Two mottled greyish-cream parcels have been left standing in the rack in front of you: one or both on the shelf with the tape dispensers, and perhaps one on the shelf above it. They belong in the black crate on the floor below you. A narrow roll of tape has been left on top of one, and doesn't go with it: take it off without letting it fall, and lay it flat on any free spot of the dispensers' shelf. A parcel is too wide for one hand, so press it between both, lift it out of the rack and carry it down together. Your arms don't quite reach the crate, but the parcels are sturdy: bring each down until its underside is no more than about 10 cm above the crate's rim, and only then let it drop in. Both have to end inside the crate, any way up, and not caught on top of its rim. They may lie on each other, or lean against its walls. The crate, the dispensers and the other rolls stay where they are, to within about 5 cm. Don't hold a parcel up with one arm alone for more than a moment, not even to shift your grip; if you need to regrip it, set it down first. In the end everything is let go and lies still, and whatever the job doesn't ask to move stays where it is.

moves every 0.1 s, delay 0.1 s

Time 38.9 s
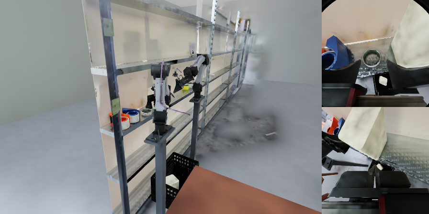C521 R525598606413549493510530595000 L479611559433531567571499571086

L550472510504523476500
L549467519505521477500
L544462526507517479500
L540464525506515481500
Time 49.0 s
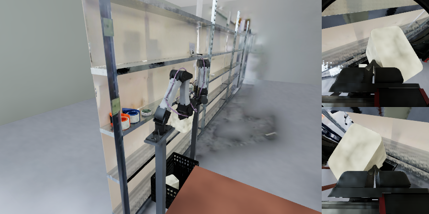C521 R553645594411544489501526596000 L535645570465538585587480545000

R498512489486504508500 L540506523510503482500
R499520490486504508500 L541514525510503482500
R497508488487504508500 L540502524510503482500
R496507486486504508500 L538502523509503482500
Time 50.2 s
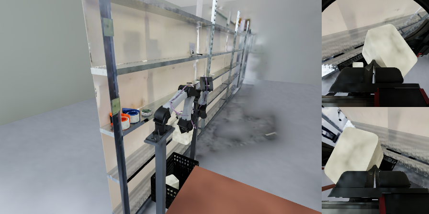C521 R554679600412546491504527596000 L541677573471540587587474541000

R496512477483503507500 L527505528509501485500
R496521478483503507500 L526513529509501484500
R495509475484503507500 L526501528509501485500
R494509475484503507500 L524501528510501485500
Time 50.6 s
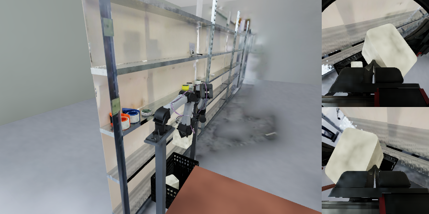C521 R555690601412547490505529596000 L541688574473542586587473541000

R493512476484503507500 L524504529510500485500
R493521477484504506500 L522512530510500485500
R493508475486504507500 L523500530510500486500
R492509475485504506500 L522500529510500486500
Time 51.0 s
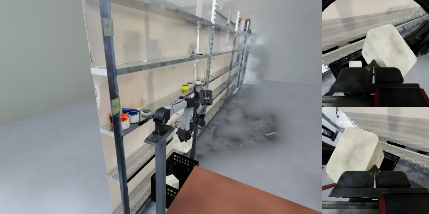C521 R555700601413547489504531595000 L540698575474543587587471541000

R490513476485504506500 L522504530510501486500
R490522478485504506500 L521510531510501485500
R490509476487504506500 L524499530509501486500
R491508477487503506500 L526498532509502486500
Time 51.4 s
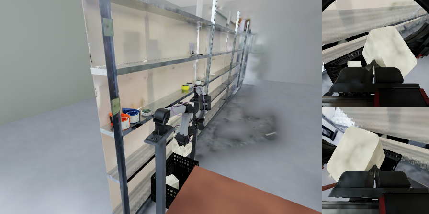C521 R554712601414549488506534594000 L538710576474543586586469541000

R490507478487504506500 L528498535510502486500
R489510478487504506500 L529501536509502486500
R490499475487504506500 L531491533509503487500
R490495475487504506500 L532487533509503487500
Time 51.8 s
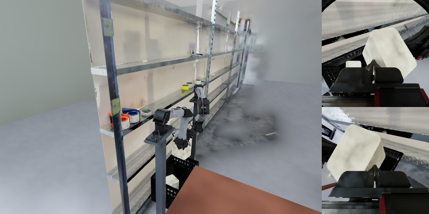C521 R554720602414550487506535594000 L537717578474543586585468542000

R490494474487504507500 L533486534509503487500
R489495474487505507500 L533486534509503487500
R489492473487505507500 L534484534509503486500
R489489472487505507500 L534481534509503486500
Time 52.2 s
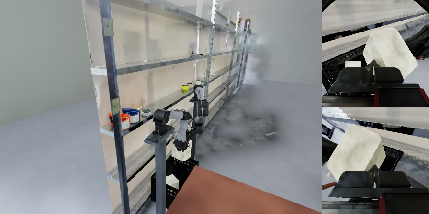C521 R554725603415551487506535594000 L537723579474544586585468542000

R489488472487505507500 L535480535510503486500
R488487472487505507500 L536479535510503486500
R488487471486505508500 L536479535510504486500
R488487470486505508500 L537478536510504486500
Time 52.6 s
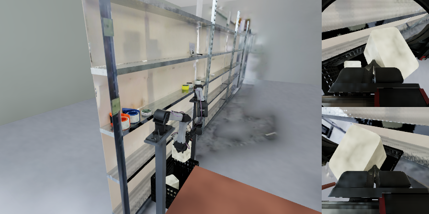C521 R554728604416552487507535593000 L536727580474544586585467542000

R488484470486505508500 L537474535510504487500
R488481470487505508500 L538470535510503487500
R488479469487505508500 L539468536510503487500
R488479469487505508500 L540468537510503486500
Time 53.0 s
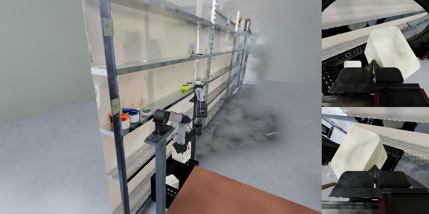C521 R553729604416552486507535593000 L536729580474545586585468542000

R488479469487505508500 L539467536511503486500
R488479469486505508500 L539466536511503486500
R488479469486505508500 L538466536511503486500
R489479469487505508500 L539465537511503486500
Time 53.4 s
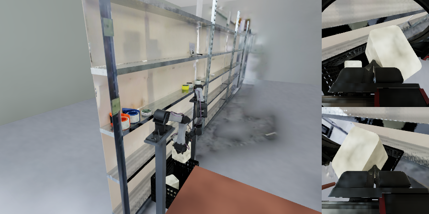C521 R553729603416552486506535593000 L536730580474545585585469542000

R489480470487505507500 L540464537511503485500
R489480470487505507500 L540464537511503485500
R489480470487505507500 L540464537512503485500
R489480470487505508500 L540464537512503485500
R492482477489504506500 L531474529509502489500
R495484484492503504500 L522484520507502492500
R496485486492503504500 L521484518507502492500
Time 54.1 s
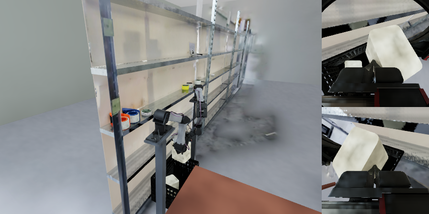C521 R553729603416552486506535593000 L535730580474546585585469542000

R498486494494502504500 L514490510505501494500
R500487500496502503500 L508495504503501496500
R500488503497502503500 L504499500502500498500
R501489507499501503500 L502502497501500499500
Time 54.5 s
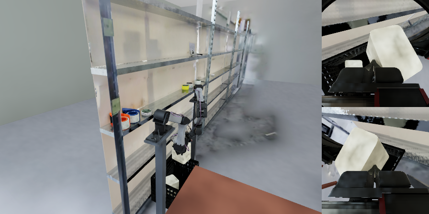C521 R554729603417553485507537593000 L535732579475546585585468542000

R501490507 L500503496
R503490510501501503500 L495504490
R503491513501501503500 L491507483
R502491514502501503500 L489508481497500502500
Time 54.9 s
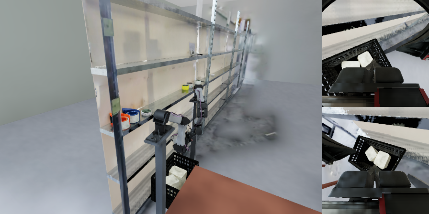C521 R555729603417554484507538592000 L537730580477543587584464540000

R501491513501501504500 L488509481496500503500
R501491514502501504500 L489508482496500503500
R501492515503501504500 L490507483497500503500
R500492516503502504500 L490507484497499502500
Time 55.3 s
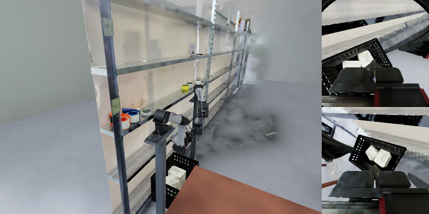C521 R556729603417554483507539592000 L535731578477543587585465540000

R499491515503502504500 L491507486497499502500
R497490511502501505500 L491507486497499502500
R496490509502501505500 L493506488497499502500
R495490508502501505500 L493506488497499502500
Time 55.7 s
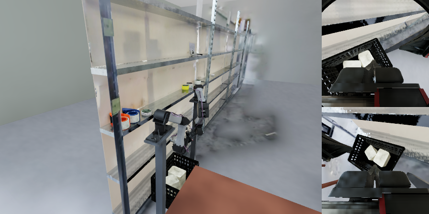C521 R556729604417554484508539592000 L535731578477543587585465540000

R495491508502501505500 L493506489497499502500
R495491508502501505500 L493506489497499502500
R495491508503501505500 L493506488497499502500
R496491508503500505500 L493506488497499502500
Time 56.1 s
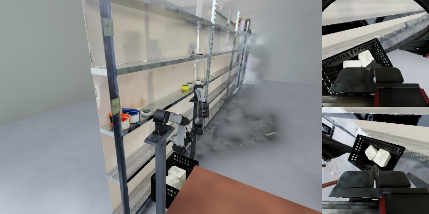C521 R556729604417554484508539592000 L535731578477543587585465540000

R496491508502500505500 L493506489497499502500
R496491508502500505500 L495505491
R496492509503501504500 L497503494
R497494507502501503500 L497502496
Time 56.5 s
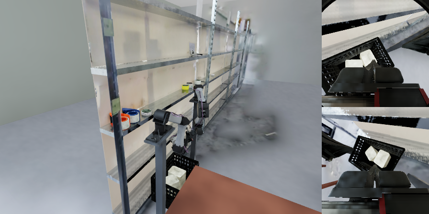C521 R556728606416552485507538592000 L534732576477545586585467540000

R498496502 L498501498
R500498499 L498501499
hold
R501499498
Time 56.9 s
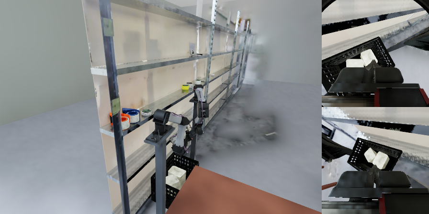C521 R555727607415550486507537593000 L533732575476545586585467541000

R501499497
R501500497
R501500498
hold
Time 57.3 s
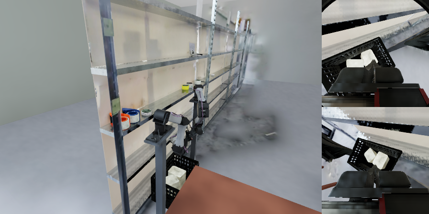C521 R555727607415550486507537593000 L533732575476545586585467542000

hold
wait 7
R499493499500500499540 L499492500500500499540
R498485499500500499540 L498485499499500498540
R494471496500500499540 L495469496498501496540
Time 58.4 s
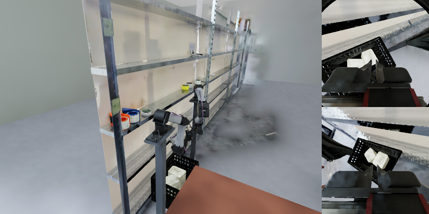C521 R555724606415550485507538592040 L530733571474548584586471543040

R491462494501499499540 L500449504500501491540
R485453490503499500540 L502431508501500487540
R483449487505499500523 L500424504500501485523
R483453484505499499506 L498430497499501485506
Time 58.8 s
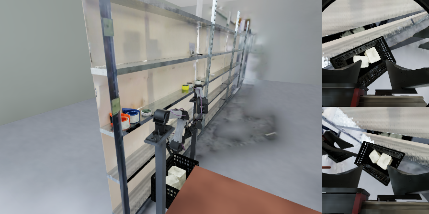C521 R552708602415550485507540591086 L526717567477552582583466545085

R483458481504498499500 L495441491498502487500
R486467483503498499500 L497452489498502488500
R488473487504498499500 L498458491499502489500
R491482491504498499500 L502465497500502490500
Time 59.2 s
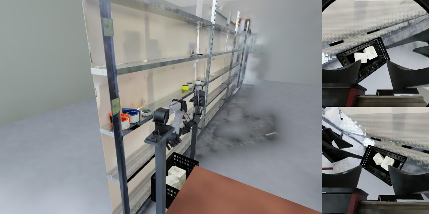C521 R547694595415550485507540591087 L521702560481557580580462547086

R492488494504498499500 L504471501501502492500
R495495499504499499500 L507478506502502493500
R497500503504499499500 L508483508502502495500
R498502503 L507486510503501495500
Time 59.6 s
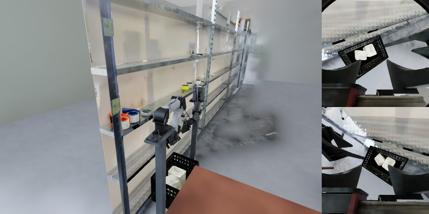C521 R546691593415550484506539592087 L521698558484559579578459547086

R498502503 L507486510503501496500
R498502503 L506486510503501496500
R498502502 L506486510503501496500
R498502502 L505488509503500497500
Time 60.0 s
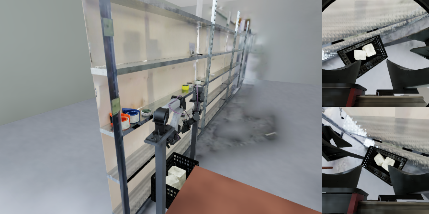C521 R545691593415550485506538592087 L521696559485559580578457546086

R498501501 L504493505
L502497501
hold
hold
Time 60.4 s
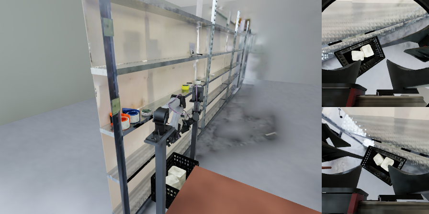C521 R545691594415551485506537593087 L522695560486558580577455546086

hold
hold
hold
hold
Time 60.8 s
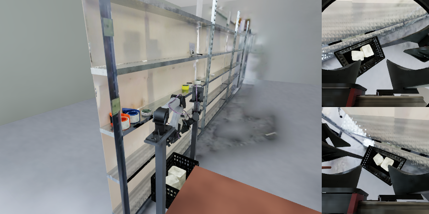C521 R545691594415551485506537593087 L522695560486558580577455546086

hold
hold
hold
hold
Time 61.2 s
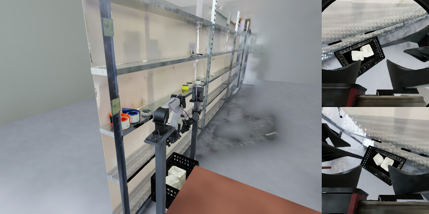C521 R545691594415551485506537593087 L522695561486558580577455546086

hold
hold
hold
hold
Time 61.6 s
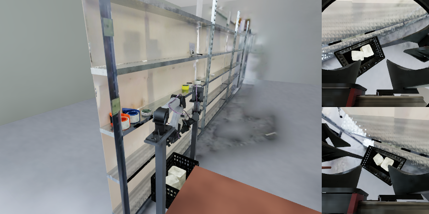C521 R545691594415551485506537593087 L522695561486558580577455546086

done
